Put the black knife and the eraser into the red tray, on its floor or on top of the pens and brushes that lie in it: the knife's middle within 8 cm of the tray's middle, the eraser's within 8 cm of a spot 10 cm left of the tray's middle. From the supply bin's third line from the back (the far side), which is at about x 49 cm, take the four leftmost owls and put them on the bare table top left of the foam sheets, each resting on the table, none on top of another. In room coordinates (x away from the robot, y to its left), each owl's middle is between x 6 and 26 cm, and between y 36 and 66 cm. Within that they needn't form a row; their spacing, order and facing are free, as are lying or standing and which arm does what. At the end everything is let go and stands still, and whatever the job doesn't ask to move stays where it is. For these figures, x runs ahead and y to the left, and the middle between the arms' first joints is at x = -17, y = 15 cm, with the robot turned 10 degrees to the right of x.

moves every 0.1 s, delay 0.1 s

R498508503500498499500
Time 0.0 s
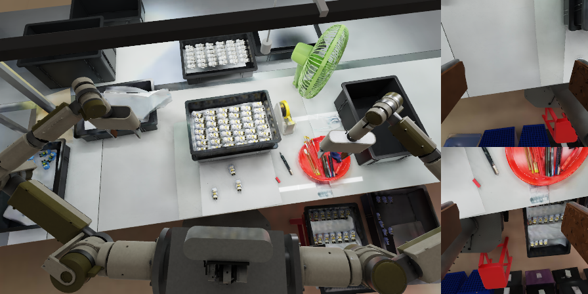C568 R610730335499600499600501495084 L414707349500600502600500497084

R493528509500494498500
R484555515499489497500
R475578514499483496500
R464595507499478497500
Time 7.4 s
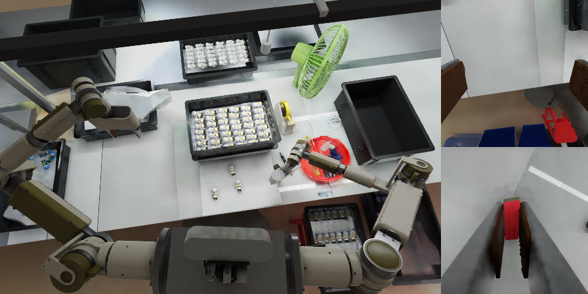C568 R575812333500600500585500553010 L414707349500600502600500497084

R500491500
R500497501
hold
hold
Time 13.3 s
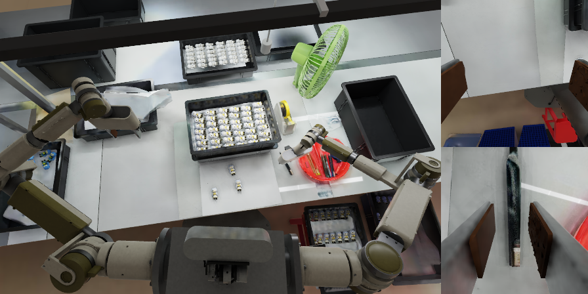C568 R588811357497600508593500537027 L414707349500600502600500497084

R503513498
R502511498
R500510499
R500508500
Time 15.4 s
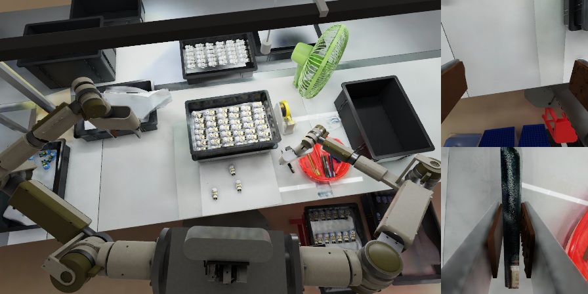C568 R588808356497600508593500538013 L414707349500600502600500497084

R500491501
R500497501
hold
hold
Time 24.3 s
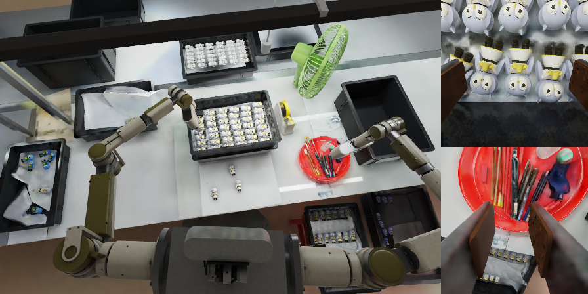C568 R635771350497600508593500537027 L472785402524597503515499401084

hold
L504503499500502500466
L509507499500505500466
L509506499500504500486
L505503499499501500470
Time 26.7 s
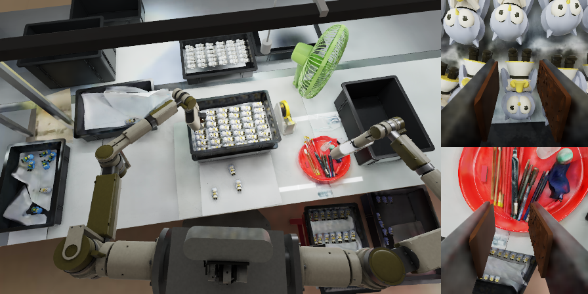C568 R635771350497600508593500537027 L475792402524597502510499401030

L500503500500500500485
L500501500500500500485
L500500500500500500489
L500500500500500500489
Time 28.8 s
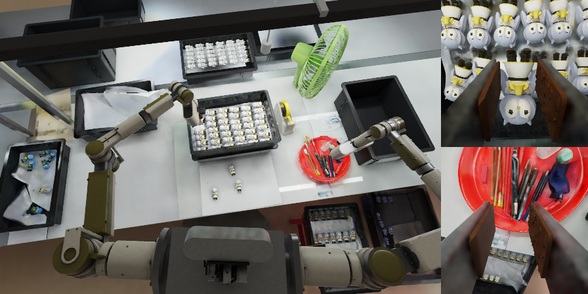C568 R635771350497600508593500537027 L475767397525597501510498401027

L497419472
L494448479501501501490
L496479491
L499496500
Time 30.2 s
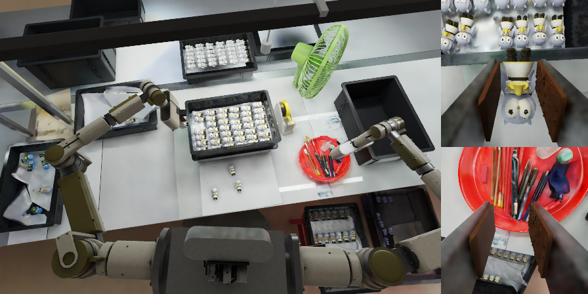C568 R635771350497600508593500537027 L450765385529596499511496401027

L423564459497497498490
L420563449497498499490
L422558440497498500490
L425551433498497501490
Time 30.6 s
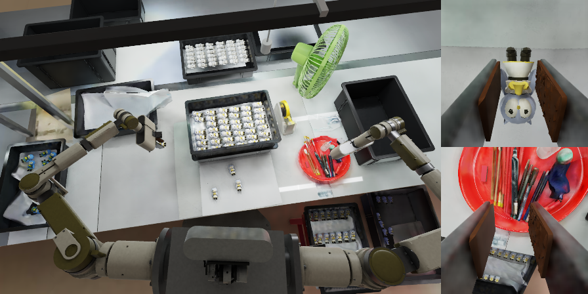C568 R635771350497600508593500537027 L418791365531595496513492401027

L429542430498498502490
L435533429497499502490
L444525432498499503490
L453517439498499503490
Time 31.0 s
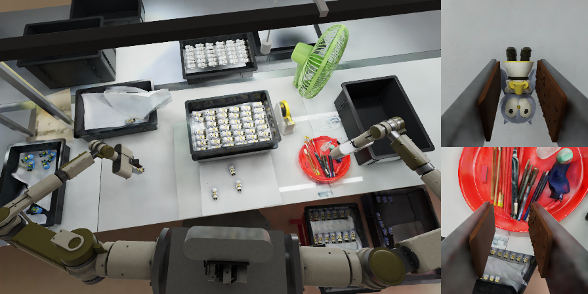C568 R635771350497600508593500537027 L390806337529596495514491401027

L462511449498499503490
L473506463
L485503478499500501490
L493501491
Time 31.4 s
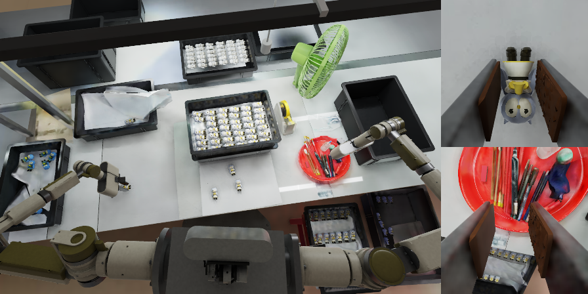C568 R635771350497600508593500537027 L377809321525596493515489402027

L498500498
hold
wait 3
L500506500
L500511501
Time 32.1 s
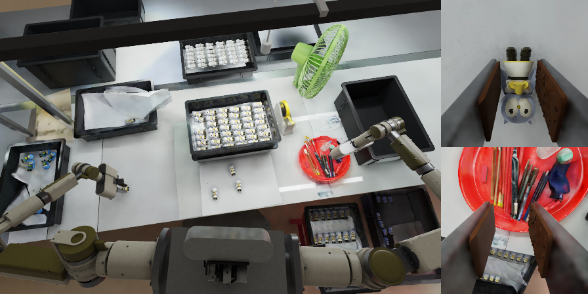C568 R635771350497600508593500537027 L377810320526596493515489402027

L501510500
L501508499
L500507499
L500506500
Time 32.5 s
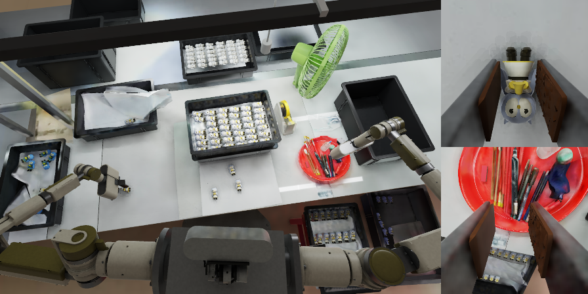C568 R635771350497600508593500537027 L377814320526596493515489402027

L500506500
L500503500500500500514
L500501500500500500508
hold
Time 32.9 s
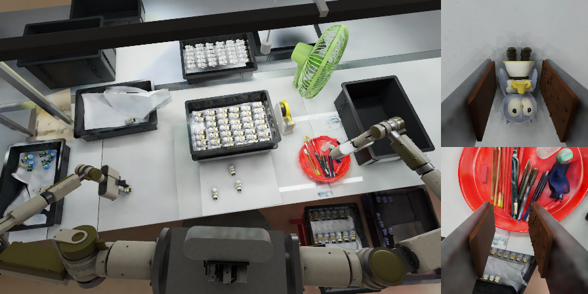C568 R635771350497600508593500537027 L377815320526596493515489402037

hold
hold
hold
hold
L500494500500500500540
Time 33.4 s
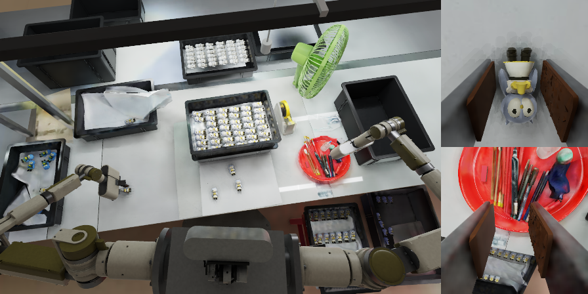C568 R635771350497600508593500537027 L377815320526596493515489402035

L500488500500500500540
L500486500500500501529
L500485500500500501509
L500485501
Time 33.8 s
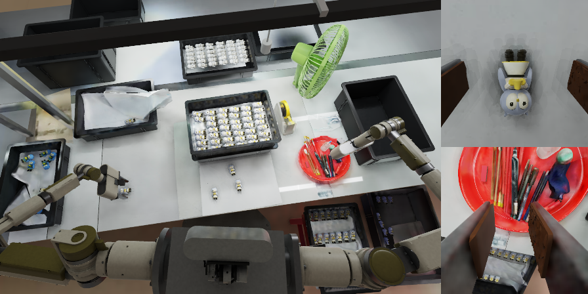C568 R635771350497600508593500537027 L377810320525597493514489402084

L499485501
L499492501
L499498501
hold
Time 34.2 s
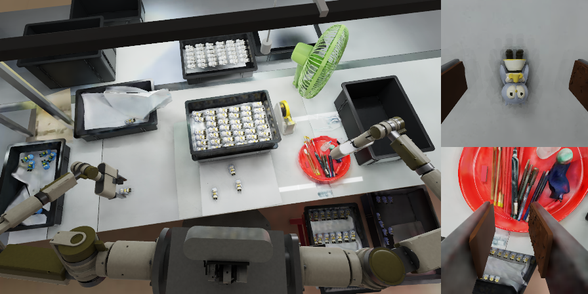C568 R635771350497600508593500537027 L377807320525597493514489402084

hold
L502500504
L506500515501500499500
L512500531
L520499547501500499500
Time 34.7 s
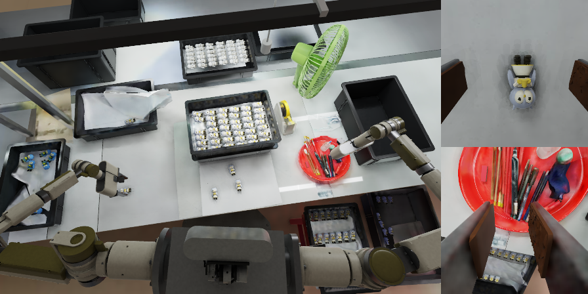C568 R635771350497600508593500537027 L379807326526596493515489402084

L530495560502500498500
L538490570
L547484577502500499500
L556476580503500499500
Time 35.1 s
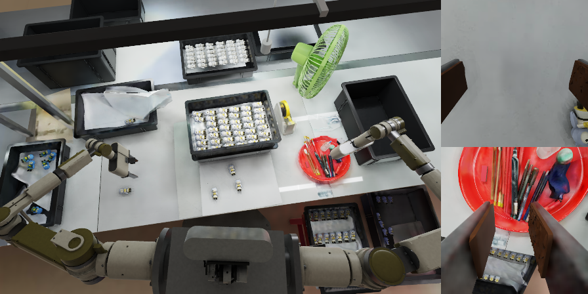C568 R635771350497600508593500537027 L395803354527596496516491402084

L562468577503501499500
L569460576503501500500
L573454570503501501500
L573451559503502501500
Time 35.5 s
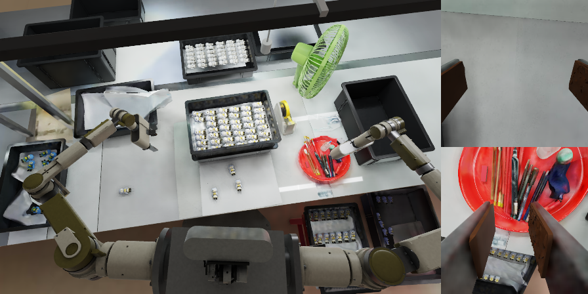C568 R635771350497600508593500537027 L422787385527596499516495401084

L570449549
L569449540502501501500
L561453530503501502500
L551461520503501502500
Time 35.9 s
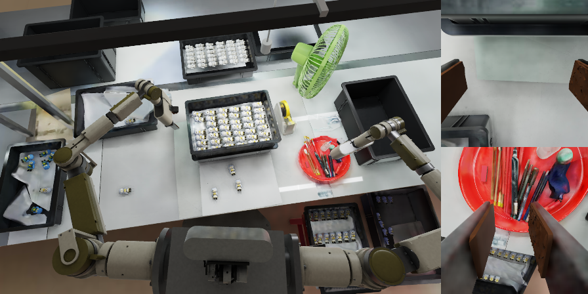C568 R635771350497600508593500537027 L451767401525597502515498401084

L538471513
L522484506
L509493503
L502498501
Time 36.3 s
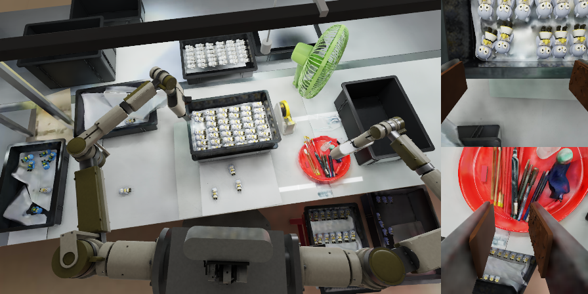C568 R635771350497600508593500537027 L461759404524597503514500401084

hold
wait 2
L508508502
L527527507
L549547509
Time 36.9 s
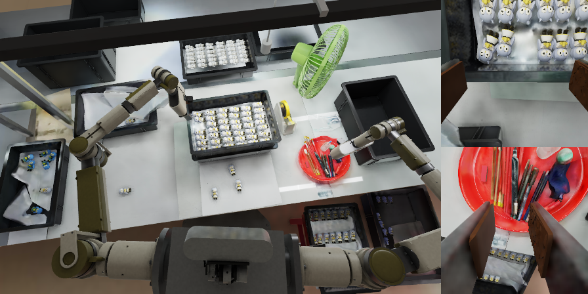C568 R635771350497600508593500537027 L465763406524597504515500401084

L562557503
L559553497
L541536494
L518516496
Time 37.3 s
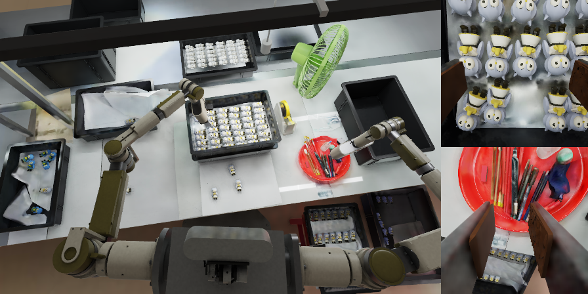C568 R635771350497600508593500537027 L488783405524597503514499401084

L505503498
hold
hold
hold
L502503499500505500466
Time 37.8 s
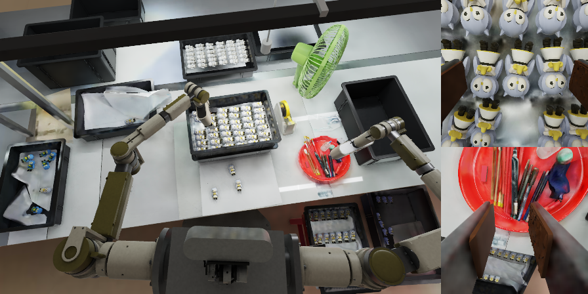C568 R635771350497600508593500537027 L488785405524597502514499401084

L505505498500510500466
L507506498500511500486
L507506498500511500500
L505503498500506500473
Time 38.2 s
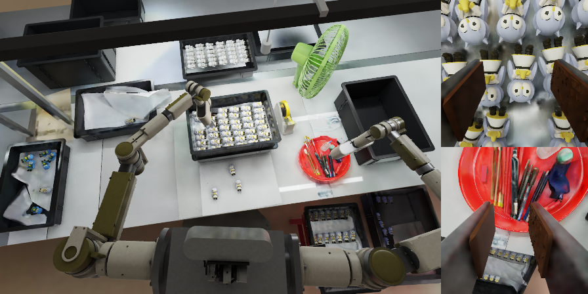C568 R635771350497600508593500537027 L490786405525597500498500400052

L502501499500501500473
L500500500500500500490
hold
hold
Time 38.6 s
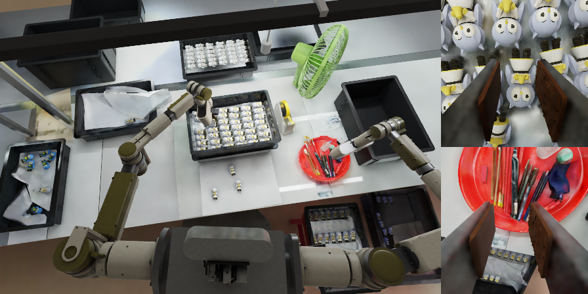C568 R635771350497600508593500537027 L491786405525597500497500400027

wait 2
L500506500
L500512500
L500508500
L501504499
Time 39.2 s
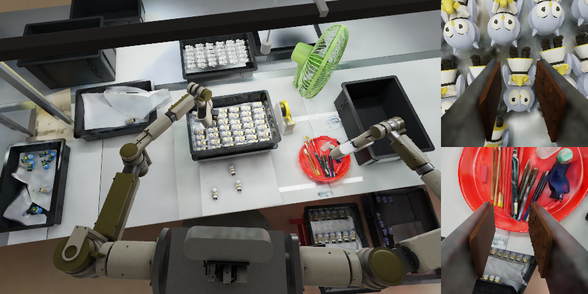C568 R635771350497600508593500537027 L490789405524597499497499400026

L500505500
L500504500500500500504
hold
hold
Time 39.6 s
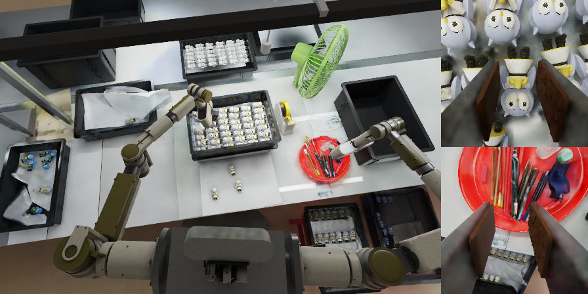C568 R635771350497600508593500537027 L491790405524597499497500400030

hold
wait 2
L500502500
L500504500
L500504500
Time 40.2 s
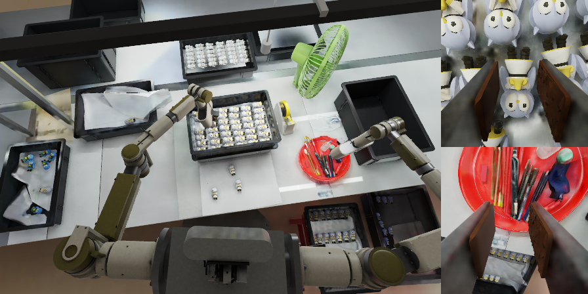C568 R635771350497600508593500537027 L491791405524597499497500400030

L500505500
L500503500500501500485
L500501500500500500485
L500500500500500500489
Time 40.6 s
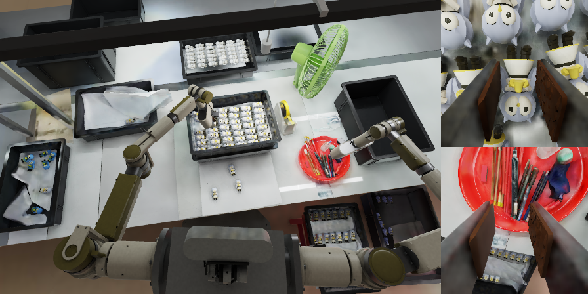C568 R635771350497600508593500537027 L491792405524597499497500400027

L500500500500500500489
L500500500500500500489
L498494499
L496489499
L494487500
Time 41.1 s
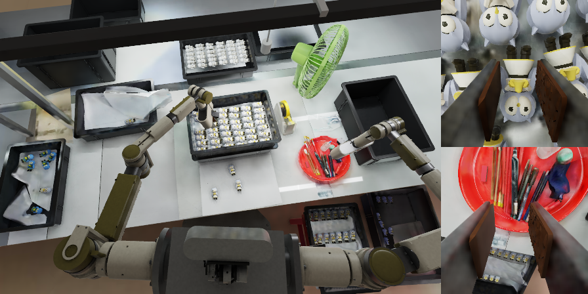C568 R635771350497600508593500537027 L490791404525597499496500400027

L495486500
L495486500
L495486500
L496490500
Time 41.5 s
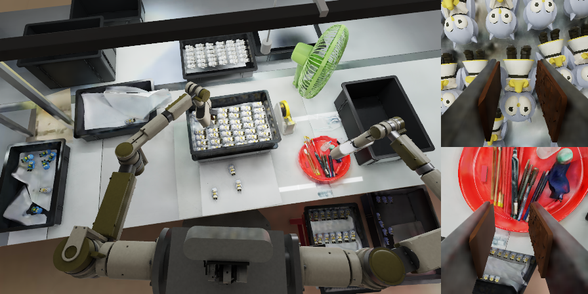C568 R635771350497600508593500537027 L488785404525597499496500400027

L498496501
hold
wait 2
L492489502
L472461504
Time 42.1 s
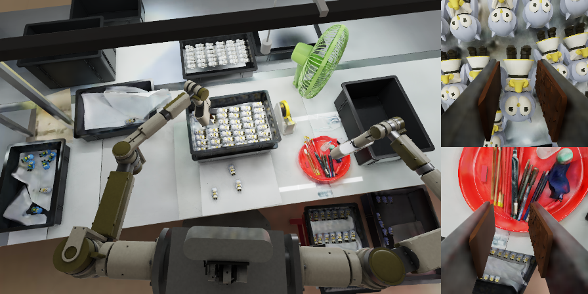C568 R635771350497600508593500537027 L487783404525597499496499400027

L451433505
L441420500
L443426493
L461449492
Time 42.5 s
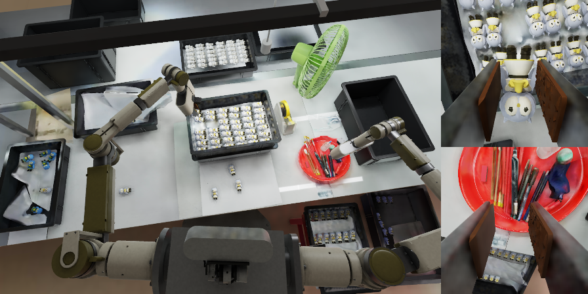C568 R635771350497600508593500537027 L466752404524597499496499400027

L484479499
L496496500
hold
hold
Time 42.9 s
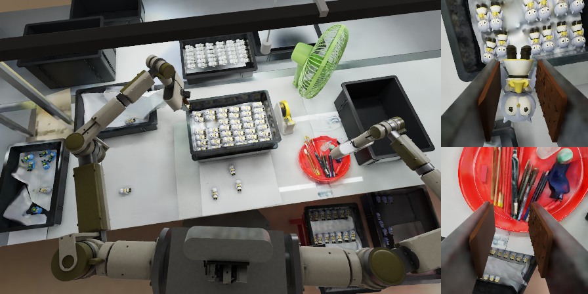C568 R635771350497600508593500537027 L461747404525597499497500400027

hold
L496505499
L485518496499499500490
L470535489499497500490
L456550481498496499490
L444562470497496499490
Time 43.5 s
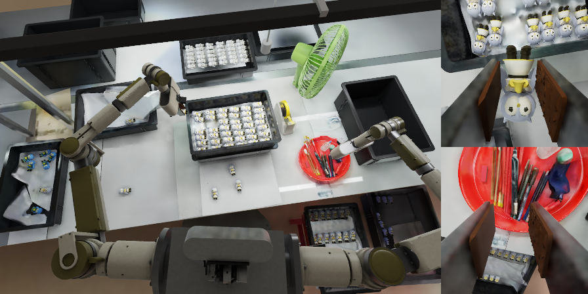C568 R635771350497600508593500537027 L450760399525597498500498400027

L439568459497495500490
L436569445497495500490
L434568431497495500490
L437561421497494500490
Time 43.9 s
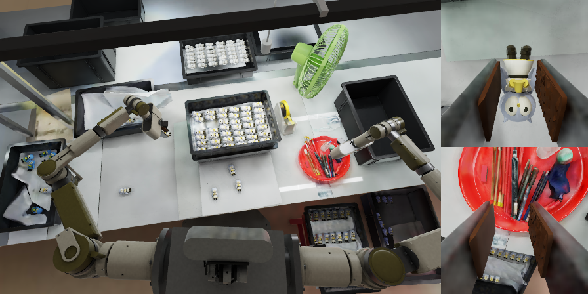C568 R635771350497600508593500537027 L424789378526597497506495400027

L443552415497495500490
L450540413497496501490
L459528416497496501490
L468519423497497501490
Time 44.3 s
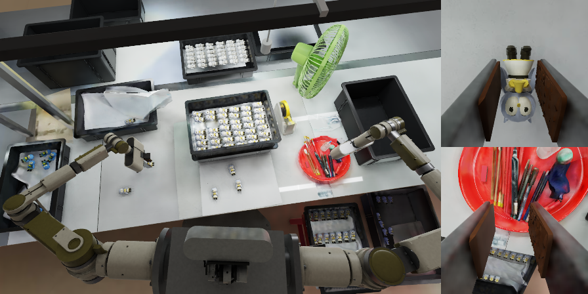C568 R635771350497600508593500537027 L403806344526597495512492401027

L477510437497498501490
L485505453
L491502472
L496501489
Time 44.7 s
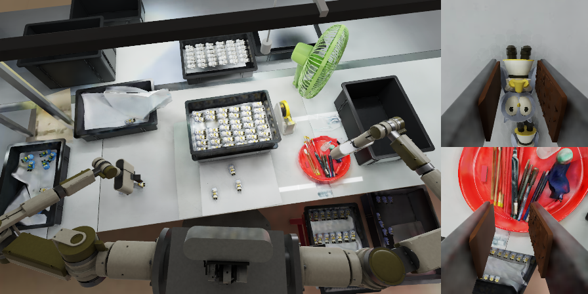C568 R635771350497600508593500537027 L395809323525597493514490401027

L499500498
hold
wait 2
L500506500
L500511500
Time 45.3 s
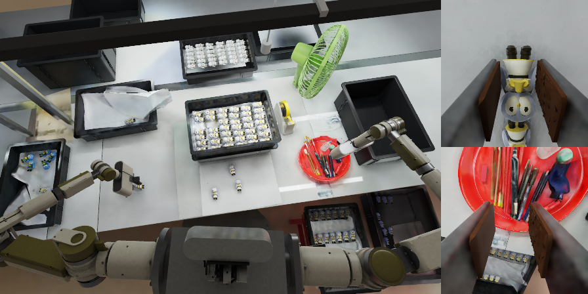C568 R635771350497600508593500537027 L395810323525597493514490401027

L500510499
L500508499
L500507500
L500506500
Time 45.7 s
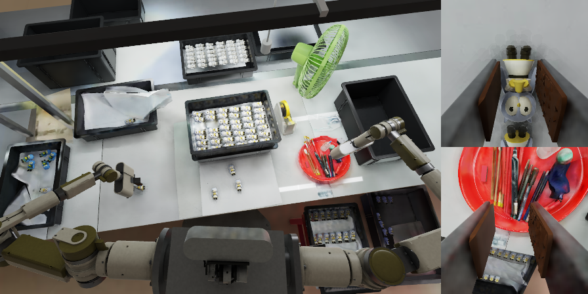C568 R635771350497600508593500537027 L395814323525597493514489402027

L500505500
L500503500500499500514
L500501500500499500508
hold
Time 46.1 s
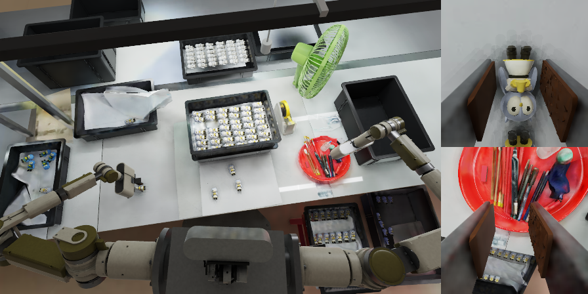C568 R635771350497600508593500537027 L395815323525597493514490402037

hold
hold
hold
hold
L500494500500500500540
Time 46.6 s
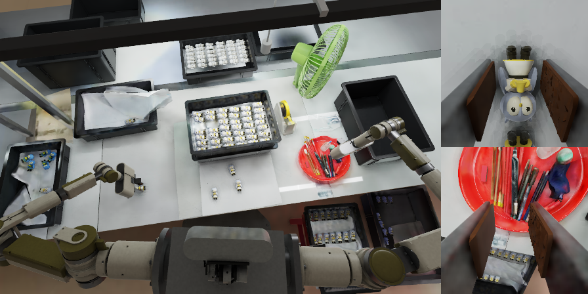C568 R635771350497600508593500537027 L395815323525597493514490402035

L500488500500500500540
L500486500500500500528
L500486500500500500509
L500486500
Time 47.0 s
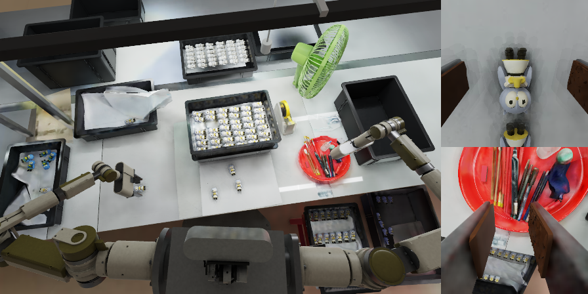C568 R635771350497600508593500537027 L395810322525597493514489402084

L500486501
L500492501
L500497501
hold
